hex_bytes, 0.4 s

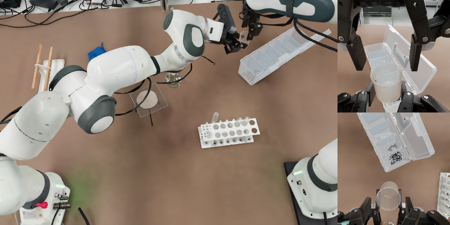R 285 808 736, 1 100 -1, 17 -1 -99, 62. L 279 864 735, 85 50 15, 17 0 -99, 43. Camera 1117, -2 90 44, 100 2 0

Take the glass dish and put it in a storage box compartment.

8087F48858087F78064D3800800800800800800F6B
